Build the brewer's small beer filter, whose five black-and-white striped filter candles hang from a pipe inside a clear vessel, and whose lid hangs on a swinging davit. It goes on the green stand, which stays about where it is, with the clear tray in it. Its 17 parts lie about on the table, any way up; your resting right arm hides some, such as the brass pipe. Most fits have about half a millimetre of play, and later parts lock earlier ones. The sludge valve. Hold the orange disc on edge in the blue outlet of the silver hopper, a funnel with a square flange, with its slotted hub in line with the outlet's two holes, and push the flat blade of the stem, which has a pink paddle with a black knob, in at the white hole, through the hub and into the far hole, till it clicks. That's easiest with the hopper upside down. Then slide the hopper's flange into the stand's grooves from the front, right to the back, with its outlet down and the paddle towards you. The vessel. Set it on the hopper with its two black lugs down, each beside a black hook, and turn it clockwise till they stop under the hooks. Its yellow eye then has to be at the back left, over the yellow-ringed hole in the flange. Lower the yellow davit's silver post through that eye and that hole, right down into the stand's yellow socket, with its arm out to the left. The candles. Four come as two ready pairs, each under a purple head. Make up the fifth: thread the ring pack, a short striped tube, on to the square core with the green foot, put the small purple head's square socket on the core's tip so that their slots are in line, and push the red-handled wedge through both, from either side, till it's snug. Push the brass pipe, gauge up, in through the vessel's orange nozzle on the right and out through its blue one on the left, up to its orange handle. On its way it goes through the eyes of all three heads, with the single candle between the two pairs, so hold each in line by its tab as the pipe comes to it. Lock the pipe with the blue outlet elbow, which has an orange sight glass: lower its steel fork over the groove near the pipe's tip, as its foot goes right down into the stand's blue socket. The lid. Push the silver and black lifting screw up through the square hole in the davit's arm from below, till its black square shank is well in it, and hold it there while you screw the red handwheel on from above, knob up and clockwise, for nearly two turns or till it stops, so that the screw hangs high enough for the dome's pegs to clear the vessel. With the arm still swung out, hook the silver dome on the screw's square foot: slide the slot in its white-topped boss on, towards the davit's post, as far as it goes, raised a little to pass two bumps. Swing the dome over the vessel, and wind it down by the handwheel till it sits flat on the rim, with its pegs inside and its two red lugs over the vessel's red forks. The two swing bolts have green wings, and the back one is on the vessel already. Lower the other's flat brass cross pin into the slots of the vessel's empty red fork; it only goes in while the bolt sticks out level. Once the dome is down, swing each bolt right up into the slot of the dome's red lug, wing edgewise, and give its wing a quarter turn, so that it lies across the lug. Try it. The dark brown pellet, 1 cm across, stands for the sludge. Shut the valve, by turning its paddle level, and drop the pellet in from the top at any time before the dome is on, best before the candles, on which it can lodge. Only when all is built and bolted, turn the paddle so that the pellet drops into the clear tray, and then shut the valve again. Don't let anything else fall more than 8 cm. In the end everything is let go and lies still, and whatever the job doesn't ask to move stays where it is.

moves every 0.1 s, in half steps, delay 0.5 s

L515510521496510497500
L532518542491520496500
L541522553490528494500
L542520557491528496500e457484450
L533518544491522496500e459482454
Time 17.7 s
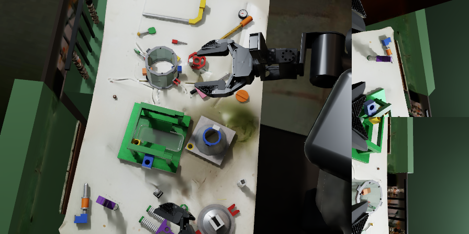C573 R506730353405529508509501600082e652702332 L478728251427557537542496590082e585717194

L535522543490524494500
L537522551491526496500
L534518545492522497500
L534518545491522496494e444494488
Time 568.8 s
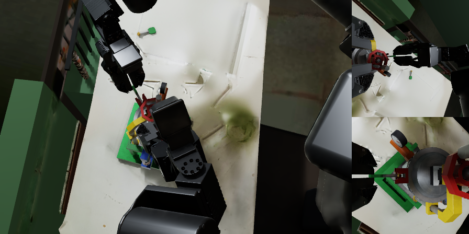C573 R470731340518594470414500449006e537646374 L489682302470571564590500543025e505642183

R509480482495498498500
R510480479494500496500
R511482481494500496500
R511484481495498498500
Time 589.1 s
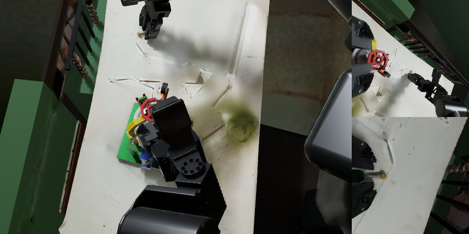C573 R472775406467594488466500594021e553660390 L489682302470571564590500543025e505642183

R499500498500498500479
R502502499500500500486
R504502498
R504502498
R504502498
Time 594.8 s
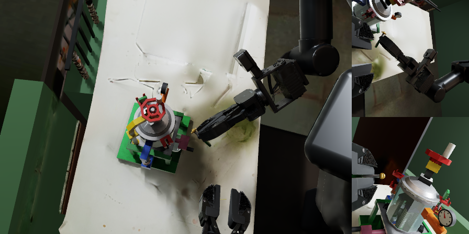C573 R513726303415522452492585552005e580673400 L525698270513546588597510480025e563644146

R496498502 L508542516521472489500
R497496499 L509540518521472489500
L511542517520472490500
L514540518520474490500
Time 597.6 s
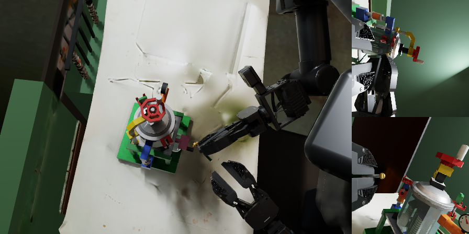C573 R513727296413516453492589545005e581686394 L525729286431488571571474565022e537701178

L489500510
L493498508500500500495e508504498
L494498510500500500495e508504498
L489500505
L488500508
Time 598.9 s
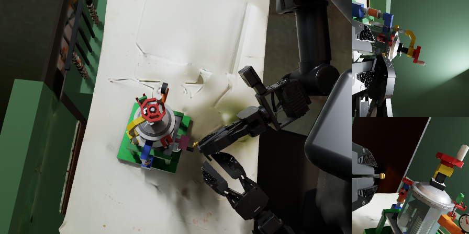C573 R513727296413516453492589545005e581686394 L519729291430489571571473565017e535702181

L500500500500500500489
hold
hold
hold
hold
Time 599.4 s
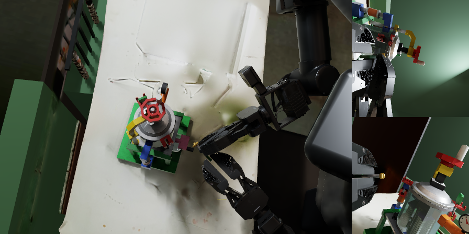C573 R513727296413516453492589545005e581686394 L519729292431489571571473565008e535702181

hold
hold
hold
R500500500500500500514
R500500500500500500514
R500500500500500500511
R500500500500500500505
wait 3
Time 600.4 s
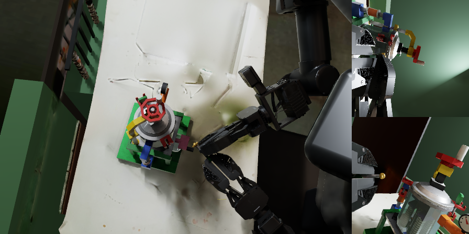C573 R513726296413516453492589545010e581686394 L519729292430489571571473565004e535702181

hold
hold
hold
hold
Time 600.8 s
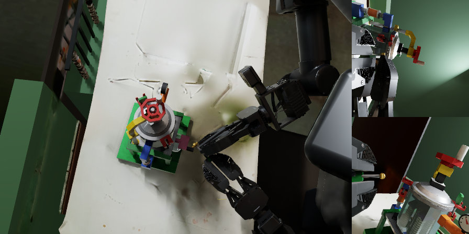C573 R513726296413516453492589545017e581686394 L519729292430489571571473565005e535702181

hold
R510500506 L493500495
R519498511 L485502492
R525500514 L486502469493504499496
R528498515 L494498449486508498496
R534498519 L500496433479510499496
R538498521 L504494428475512499496
R529500517 L501496441479508499496
R515502508 L490494458479510499496
R505500502 L484494468474514497496
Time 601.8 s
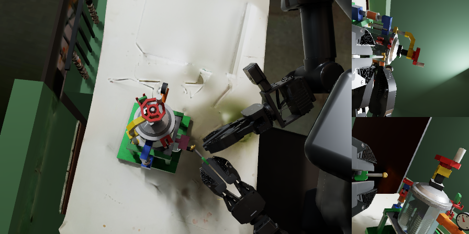C573 R517725298413515453491589545018e584685396 L517729288432491573573475564005e534697177

L461494486470512499496
L448494513470514499496
R499504503 L447490529478512500496
R499504503 L455488530486506503496
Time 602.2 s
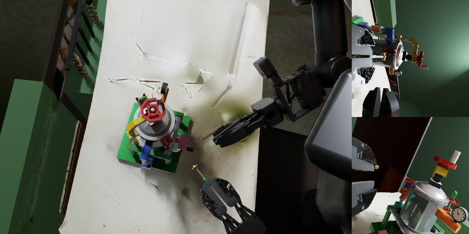C573 R523725301413515453491589545018e589682398 L518728276439504579578484561005e537681162

R501502502 L469490527489506501496
L478492523491506500496
L481492521
L487496518
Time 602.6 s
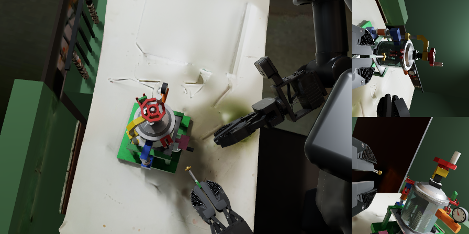C573 R523724301413515453491589545018e590682398 L511729276449522583584495553005e540667154

L492498515
L490500512
L493500513
L493500513
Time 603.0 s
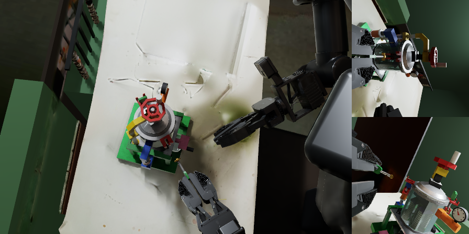C573 R523725301413515453491589545018e590682398 L505728280452529583586499550005e538665155

L493500513
L493500508
L497500504
hold
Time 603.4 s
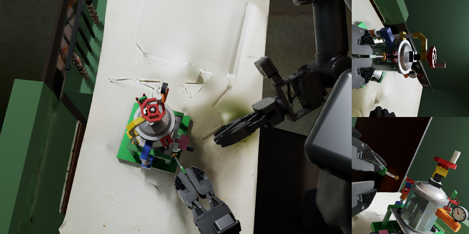C573 R523725301413515453492589545018e590682398 L503727283452529583587499550005e536666156

hold
hold
L496502509
L491502518
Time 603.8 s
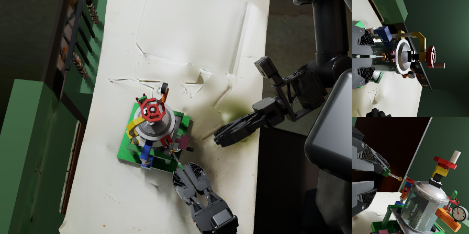C573 R523725301413516453492589545018e590682398 L502727285452528583587500550005e534667158

L489500522
L488500517
L491500513
L492500511
L494500510
L492500511
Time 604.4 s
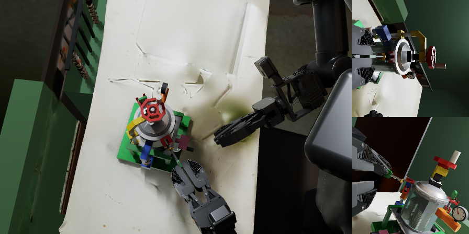C573 R523725301413516453492589545018e590682398 L501728288452529583587499550005e532668159

L495500507
L497504504
L500508500
L500504500
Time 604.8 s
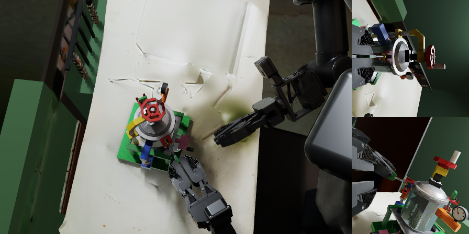C573 R523725301413516453492589545018e590682398 L499728290452529583587499550005e529670161

hold
hold
hold
L503502501
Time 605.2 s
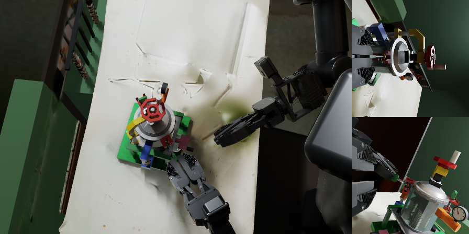C573 R523725301413516453492589545018e590682398 L498728291452529583587500550005e528670162

L505506502
L504508500
L502508499
L500508500
L503510501
L503510501
L502510499
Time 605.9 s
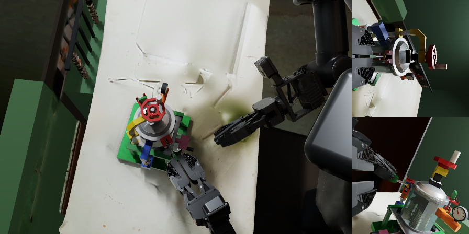C573 R523725301413516453492589545018e590682398 L499729292452529583586500550005e528671163

L502510499
L502512499
L503508501
L503504501
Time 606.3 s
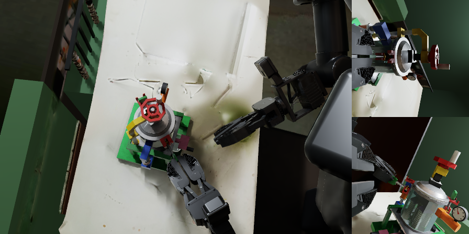C573 R523725301413516453492589545018e590682398 L499731292452529583587500550005e528672163

hold
hold
L500500500495500494509
L500496500488500490500
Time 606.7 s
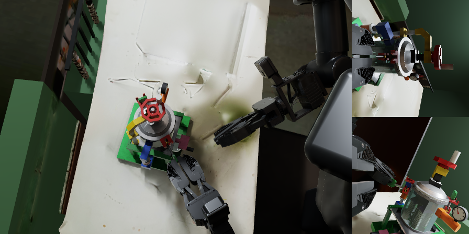C573 R523725301413516453492589545018e590682398 L499733291452528583586500550005e527673164

L500492500484500490500
L498486501484500490500
L496484502484500490500
L495482503484500490500
L496482505484500490500
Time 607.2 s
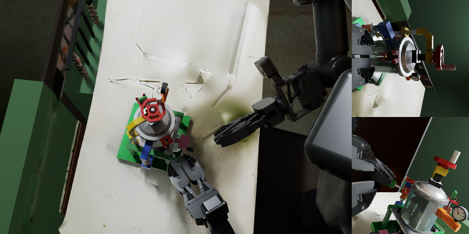C573 R523725301413516453492589545018e590682398 L499733292453532582586499550005e527672164

L496482506485500492500
L495482507483502493500
L495482507483502493500
L495482507485500492500
